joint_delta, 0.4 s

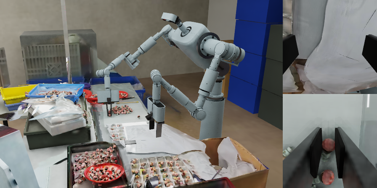R joints 3 74 -158 61 -116 62 -45, 585 -143 22, 5 35 -94, 99 -13 1, 16. L joints -156 -89 102 -113 -7 132 -17, 456 407 134, 1 -1 -100, 1 -100 1, 88. Camera 999 1680 857, -32 -88 -34, -94 34 0

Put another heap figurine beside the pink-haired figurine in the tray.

R503498500506501505504497 L500500500500500500500499
